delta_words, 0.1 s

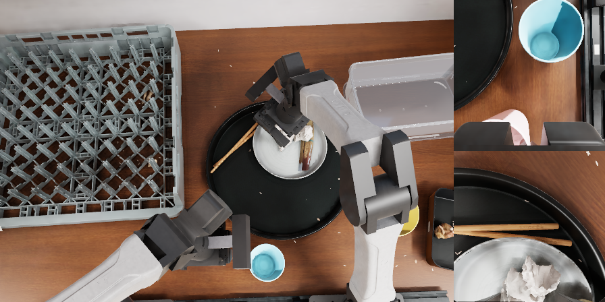R 143 871 379, -18 97 15, 67 0 74, 65. L -72 810 91, 32 95 2, 1 2 -100, 4. Camera 902, -2 93 36, 100 2 0

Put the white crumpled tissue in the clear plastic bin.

R right 2 down 21 near 2 tipnear 1 cw 1 tipright 1 close 2 L left 1 down 21 away 2 tipaway 2 ccw 2 close 4
